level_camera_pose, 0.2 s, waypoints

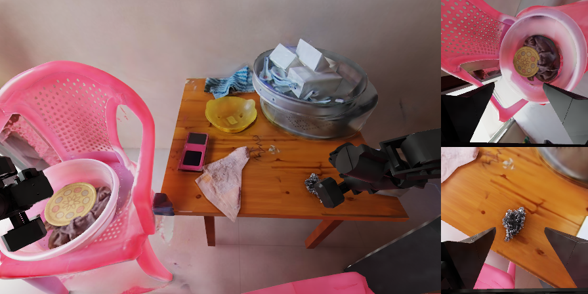R 299 506 313, -20 87 44, 88 -3 47, 86. L -452 462 241, -33 78 53, 42 62 -66, 86. Camera 566, 0 75 66, 100 0 0
R575627328480587544588497547086 L387615310467578553542562434086

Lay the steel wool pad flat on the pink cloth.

R570635331479587545588498547086 L387616310468579552542561433086
